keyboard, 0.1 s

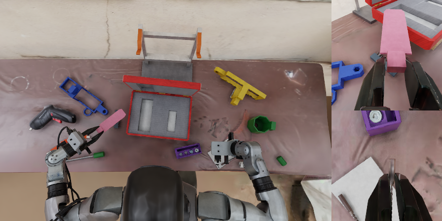R 228 802 -10, -39 92 4, 5 -3 100, 5. L -243 749 52, 72 35 59, 63 1 -78, 20. Camera 860, 2 98 17, 100 -2 0

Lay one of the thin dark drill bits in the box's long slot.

R> a7 r2 w1 q1 j1 x5 L> x20
